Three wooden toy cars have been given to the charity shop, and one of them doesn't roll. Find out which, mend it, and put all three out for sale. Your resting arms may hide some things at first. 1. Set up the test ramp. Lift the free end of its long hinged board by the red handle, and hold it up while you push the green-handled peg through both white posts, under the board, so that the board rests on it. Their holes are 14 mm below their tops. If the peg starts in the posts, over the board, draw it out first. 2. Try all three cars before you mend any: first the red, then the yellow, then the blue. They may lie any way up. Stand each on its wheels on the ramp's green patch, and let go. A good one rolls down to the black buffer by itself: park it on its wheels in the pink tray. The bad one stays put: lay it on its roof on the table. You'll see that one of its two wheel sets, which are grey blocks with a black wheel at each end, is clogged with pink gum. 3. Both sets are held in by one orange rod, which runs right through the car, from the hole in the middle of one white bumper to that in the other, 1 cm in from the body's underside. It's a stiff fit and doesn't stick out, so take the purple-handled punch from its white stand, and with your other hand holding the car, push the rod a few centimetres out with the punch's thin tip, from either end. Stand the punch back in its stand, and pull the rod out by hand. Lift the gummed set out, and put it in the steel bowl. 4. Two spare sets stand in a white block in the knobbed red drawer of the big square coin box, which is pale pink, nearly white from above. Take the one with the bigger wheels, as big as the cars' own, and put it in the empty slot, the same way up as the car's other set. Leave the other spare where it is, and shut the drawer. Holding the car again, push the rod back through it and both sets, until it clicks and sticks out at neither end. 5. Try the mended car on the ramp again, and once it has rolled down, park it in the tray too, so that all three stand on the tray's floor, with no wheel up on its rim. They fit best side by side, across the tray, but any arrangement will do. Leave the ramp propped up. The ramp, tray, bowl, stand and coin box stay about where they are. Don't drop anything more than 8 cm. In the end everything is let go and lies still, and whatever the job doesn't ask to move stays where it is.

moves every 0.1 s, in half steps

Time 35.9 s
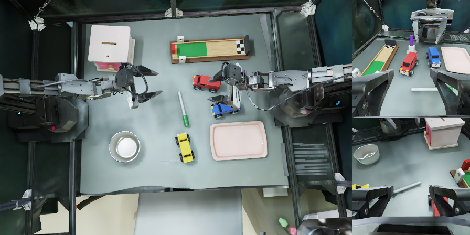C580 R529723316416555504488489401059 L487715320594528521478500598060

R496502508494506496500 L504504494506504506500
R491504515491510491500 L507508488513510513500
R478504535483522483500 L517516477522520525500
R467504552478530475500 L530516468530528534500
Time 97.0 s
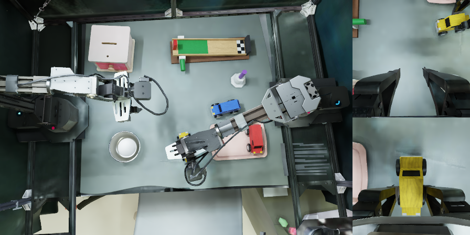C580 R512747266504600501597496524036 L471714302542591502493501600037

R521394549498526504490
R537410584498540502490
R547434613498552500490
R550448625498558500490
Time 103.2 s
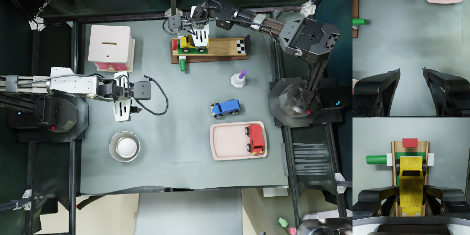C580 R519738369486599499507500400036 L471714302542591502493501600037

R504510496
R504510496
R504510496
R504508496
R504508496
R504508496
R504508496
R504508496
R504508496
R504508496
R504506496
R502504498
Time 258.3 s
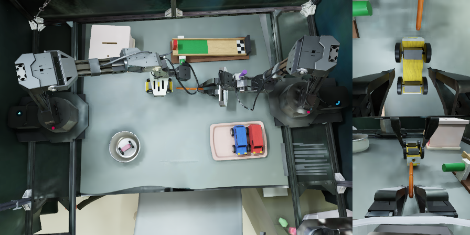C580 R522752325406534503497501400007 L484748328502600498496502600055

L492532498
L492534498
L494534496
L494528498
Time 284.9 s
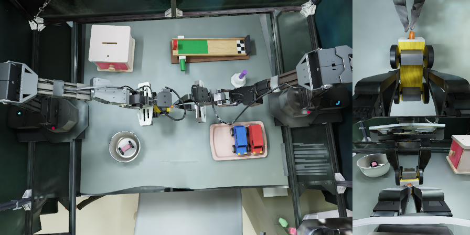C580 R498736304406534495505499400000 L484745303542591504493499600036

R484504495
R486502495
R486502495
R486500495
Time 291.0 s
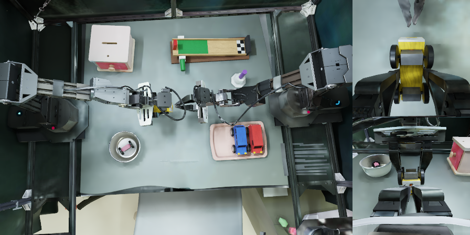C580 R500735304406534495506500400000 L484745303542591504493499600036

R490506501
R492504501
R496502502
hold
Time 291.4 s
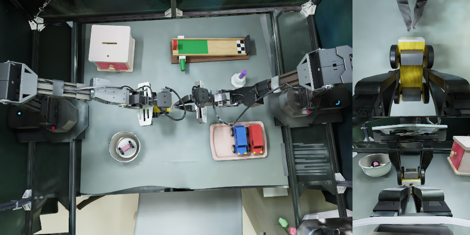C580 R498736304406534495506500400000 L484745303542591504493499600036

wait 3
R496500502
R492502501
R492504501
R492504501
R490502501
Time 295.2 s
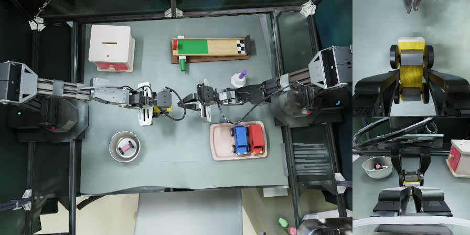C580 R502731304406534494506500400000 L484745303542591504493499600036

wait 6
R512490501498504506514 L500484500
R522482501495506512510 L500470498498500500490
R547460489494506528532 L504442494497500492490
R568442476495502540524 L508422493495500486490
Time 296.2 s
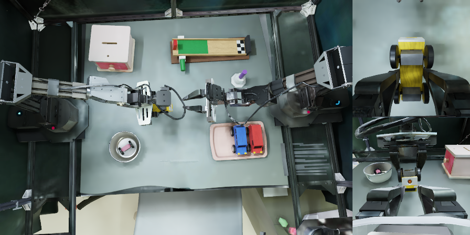C580 R508727304403524497502498400027 L484739303544590502493501600036

R572438464499498542532 L517434489494500468490
R566444464501494540520 L527452488493500453490
R548462467502492528517 L529470488496498444490
R534474472503492518508 L529478490498498442490
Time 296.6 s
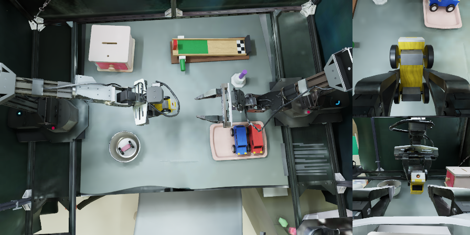C580 R518717298400502494506499400056 L489729301567574501493506600036

R517490483503494508500 L529476490498498440490
R509500489 L529476486500500442490
R502504496 L531472482502498440490
R502504496 L531474482506498442490
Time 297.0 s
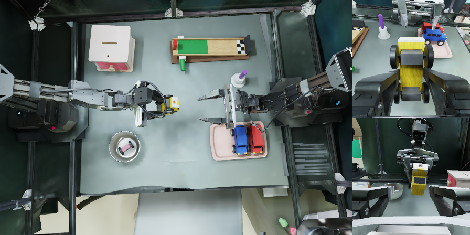C580 R520716297400499493507500400058 L495722300590543502494508600036

R502506496 L531480482507496444490
R500506496 L529484484509496446490
R500506496 L525486482511498453490
R500506496 L521490481513498459490
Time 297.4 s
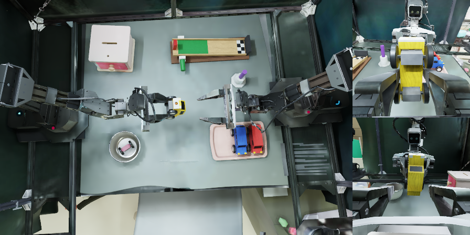C580 R520716297400499493507500400058 L501716298599511506493505600036

R500506496 L513498481510500473490
R500506496 L507504480507502482490
R500506496 L501510486506502494490
R500506496 L499512492
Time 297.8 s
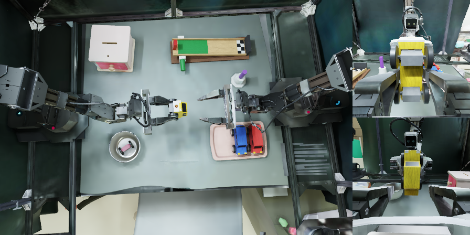C580 R520716296400499492508501400058 L503714296600500507493502600036

R500506498 L498514494
R500506500 L498514494
R500504500 L498514494
R500504500 L498512494
L498514494
L498514494
L498512494
L498514494
L498512494
L498512494
L498514494
L498514494
L498512494
L498512494
L498514494
L498514494
L498512494
L498512494
L498514494
L498514494
L498514494
L498512494
L498514494
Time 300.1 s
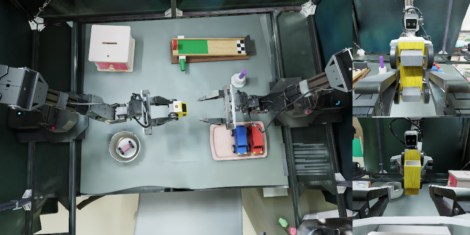C580 R520716296400500492508501400058 L503715296600500507493501600036

L498510496
L498510496
L498510496
L498508496
L498508496
L498508496
L498508496
L498508496
L498508496
L498508498
L498508496
L498508498
L498508498
L498508498
L498508498
L498508498
L498508498
R488498497 L498508498
R474496496 L498508498
R456490493 L498508498
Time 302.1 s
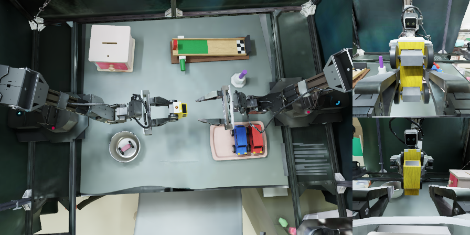C580 R517717295400501492508501400058 L503715295600500506494501600036

R444490493498498502500 L498508500
R440490496 L498506500
R440490502 L498506500
R452492503498504502500 L498504500
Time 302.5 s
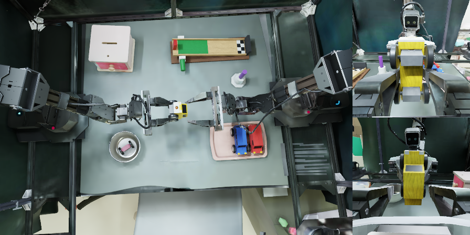C580 R508717294400501491509501400058 L503716295600500506494501600036

R462490504 L498504500
R478490503 L498504500
R488490503 L498504500
R494492504 L498504500
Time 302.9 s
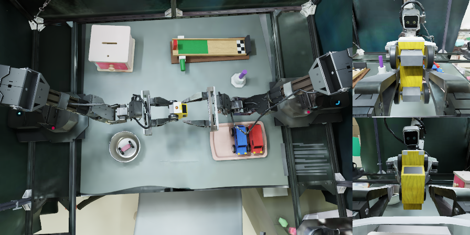C580 R506717294400502492508500400058 L503716295600501506494500600036

R494490504 L498504500
R494490504
R494488504
R494490504
R494488504
R494488504
R494488504
R494488504
R494488504
R496490504
R496492504
R496492504
R496492504
R496492504
R496492504
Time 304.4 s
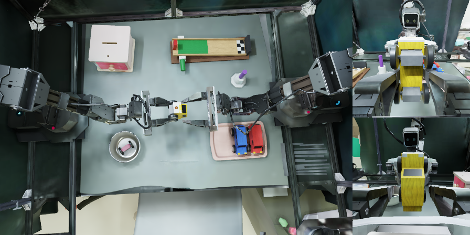C580 R505716294400501492508500400058 L503716295600501506494500600036

R498494504
R500496502
hold
R500496500
hold
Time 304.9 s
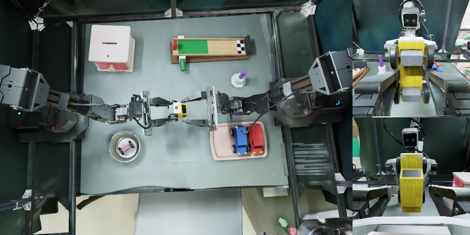C580 R505716295400501492508500400058 L503716295600501506494500600036

R500498500500500502460
R500496500500500502460
R500498500500500500460
R500500500500500500465
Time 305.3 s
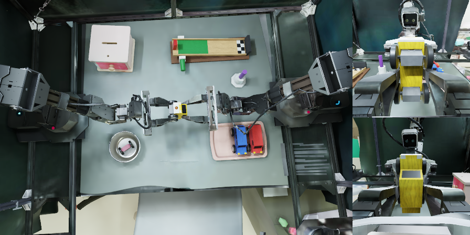C580 R505716295400500492508500400036 L503716295600501506494500600036

R500500500500500500465
R500500500500500500465
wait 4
L500500500500500500524
L500500500500500498524
L500500500500500500520
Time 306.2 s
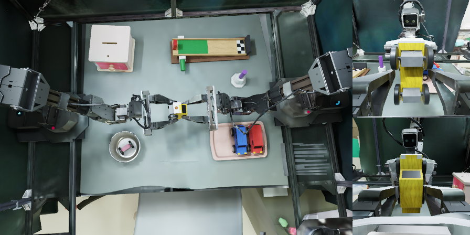C580 R505716295400500492508500400036 L503716295600500506494500600056

hold
hold
hold
hold
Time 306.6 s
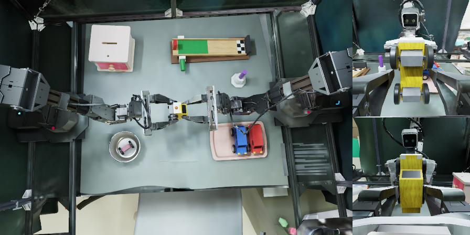C580 R505716295400500492508500400036 L503716295600500506494500600058

hold
hold
L480500505498498500500
L461500510496496500500
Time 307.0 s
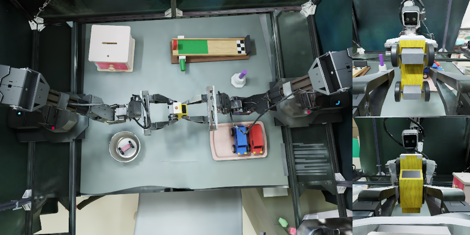C580 R505716295400500492508500400036 L501717296600501507493501600058

L424498499496498500500
L394494489498504500500
R503502512504502492490 L401492482495512516500
R506504526509504485490 L421492487492516530500
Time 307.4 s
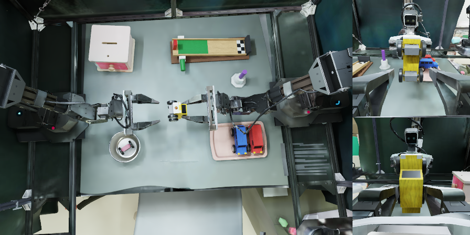C580 R505717296400503493507501400036 L486715294600506503497503600058

R510504565514510471490 L442500504493512550500
R516506593519516459490 L454504527496506560500
R521508608525514449490 L464504538498500566500
R521506606529508446490 L469498542502496566500
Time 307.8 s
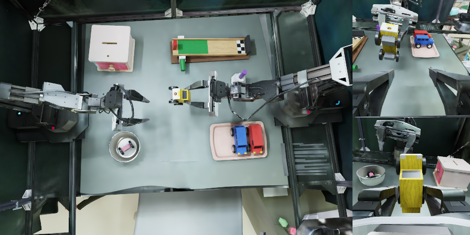C580 R508720311405530502502514401036 L478716296591541498500506600058

R521506614520512443490 L472496536506494566500
R523506620510518442490 L476492529504496564500
R521504614498520444490 L478492525504494564500
R520502601490518443490 L480492525504494564500
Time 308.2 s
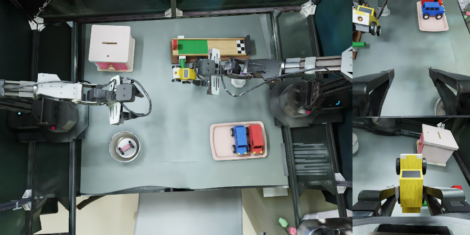C580 R512722332422561513499520402036 L473715300568573500496503600058

R520502599490510441490 L483494519504494558500
R522510604498504438490 L487494515503496550500
R523510608496500438490 L494496508502496536500
R522508604492498437490 L498496502498496524500
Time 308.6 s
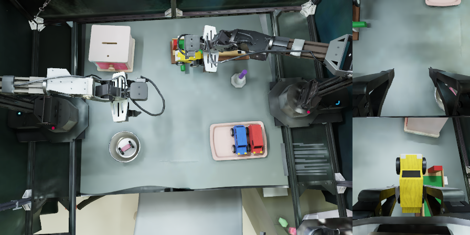C580 R516725350451586512503516401036 L470715302545589502495500600058

R522504600484498439490 L502496502499496512500
R522504598480498441490 L504496500
R519512579481500453490 L506498502
R516520563484500465490 L506498500
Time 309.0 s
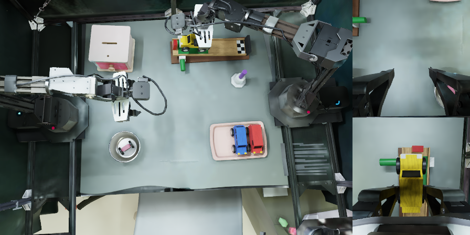C580 R519728366482598502507503400036 L470715302542591503493500600058

R508524533489500481490 L506498500
R501522510494500494490 L506498500
R498506500 L506498500
R498498496 L506498500
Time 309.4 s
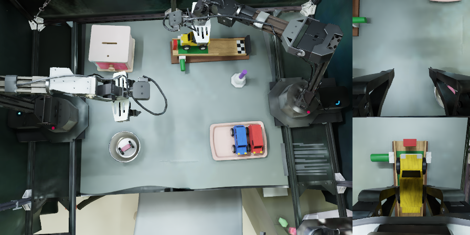C580 R520732370487599499507500400036 L470715302542591503493500600058

R500496494 L506498500
R500496494 L506496500
R502496494 L506496500
R502494494 L504496500
R502494494 L504498500
R502494494 L504498500
R502494494 L504498500
R502496494 L504498500
R500496496 L504498500
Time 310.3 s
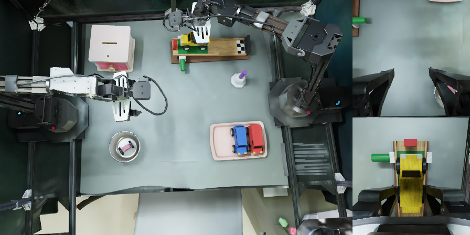C580 R520732369487599499507499400036 L470715302542591503493500600058

R500494498
R500494498
R498494498
R498494498
R498494498
R498494498
R498494498
R498494498
R500494500
R500494500
R500496500
R500496500
R500496500
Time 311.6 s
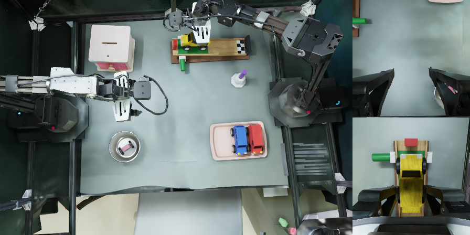C580 R520732369487599498507499400036 L471715302542591503493500600058

hold
hold
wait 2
R500508500
R500518498
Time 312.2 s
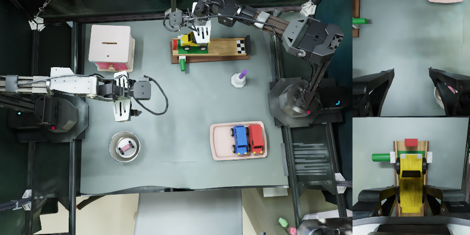C580 R520732369487599499507499400036 L471715302542591503493500600058

R502526500
R502528500
R502528500
R500528500
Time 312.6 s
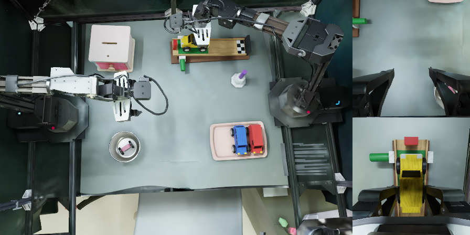C580 R520735369486599499507500400036 L471715302542591503493500600058

R500528498
R502528500
R502524500
R502522500
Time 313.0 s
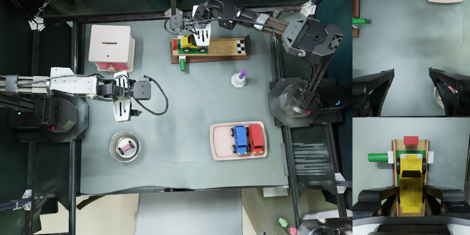C580 R520736369485599500507501400036 L471715302542591503493500600058

R502520500
R502520500
R500518498
R502518500
R502518500
R502518500
R502518500
R500518498
R500518498
R502514500
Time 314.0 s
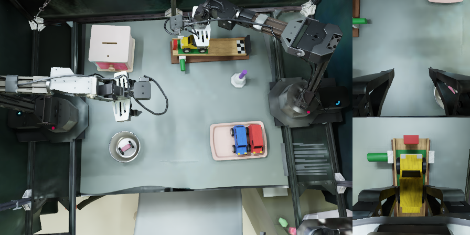C580 R520737369486599499507500400036 L471715302542591503493500600058

R502510500
R502510500
R502510500
R500510498
R500510498
R502508500
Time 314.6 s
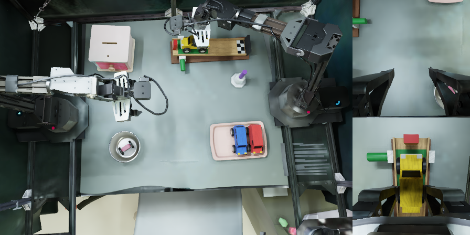C580 R520738369486599499507500400035 L471715302542591503493500600058

R502508500
R502508500
R502508500
R502508500
R500506500
R498502500
hold
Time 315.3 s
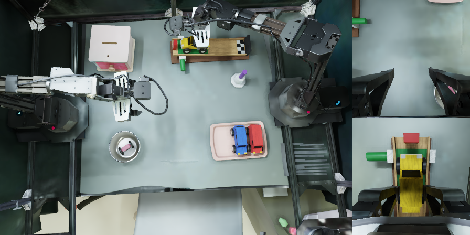C580 R520739369487599499507500400035 L471715302542591503493500600058

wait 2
R500500500498500500518
R500500500498500500518
R498500500500500500515
R498498502
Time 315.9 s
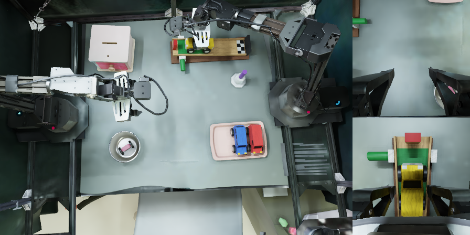C580 R520739369487599498507499400051 L471715302542591503493500600058

R498498502
R498498504
R500498504
hold
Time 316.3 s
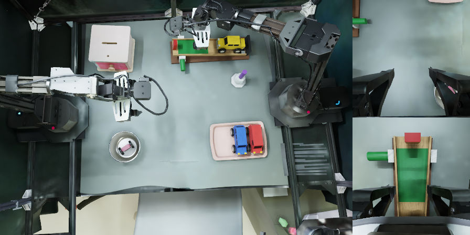C580 R520739369487599498507499400051 L471715302542591503493500600058

hold
hold
hold
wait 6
R502484500
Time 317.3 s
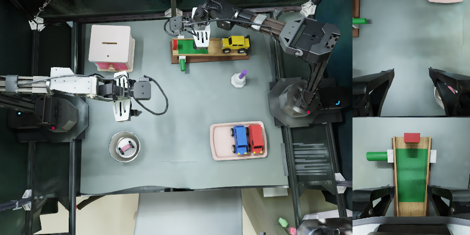C580 R520739369487599498507499400051 L471715302542591503493500600058

R504470500
R516440501
R528416504
R566432508502498504500
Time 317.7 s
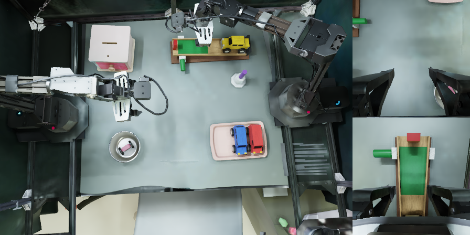C580 R523731369488599498508499400051 L471715302542591503493500600058

R600462510
R628492510500500502505
R636506509500502500505
R636512507498502500505
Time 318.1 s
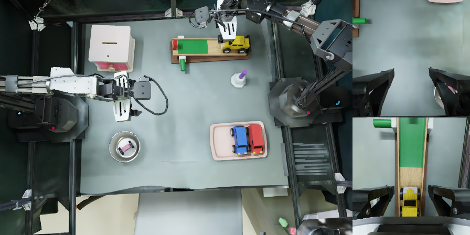C580 R544728371486599499510500400056 L471715302542591503493500600058

R636514507
R612522503498504498500
R586534499
R546538495
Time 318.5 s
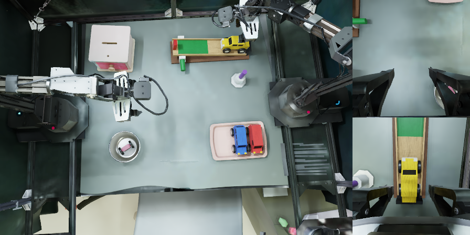C580 R561731373487599499508500400058 L471715302542591503493500600058

R520536493
R508522493
R506516494
R506512494
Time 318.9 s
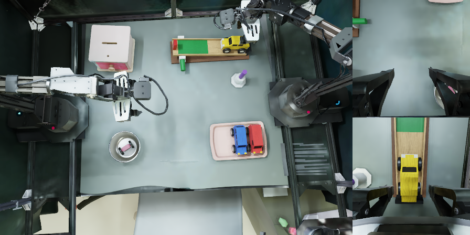C580 R562734373486599500508501400058 L471715302542591503493500600058

R506512492
R506512492
R506512492
R506510492
R506510492
R506510492
R506510492
R506510492
R504508494
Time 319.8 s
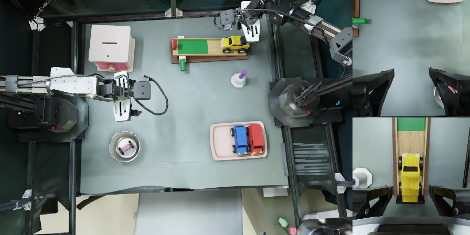C580 R563734372487599499508500400058 L471715302542591503493500600058

R504506498
R502504500
R502504498
R502504498
R502504498
R502504498
R502504498
R500504500
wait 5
R498512500
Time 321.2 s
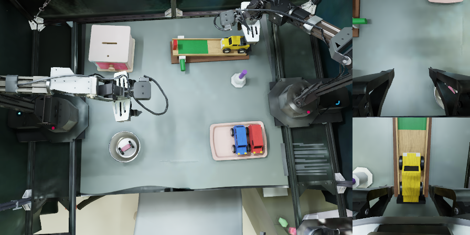C580 R563735372487599498508499400058 L471715302542591503493500600058

R496524500
R494540500502502500500
R492550498
R492542498
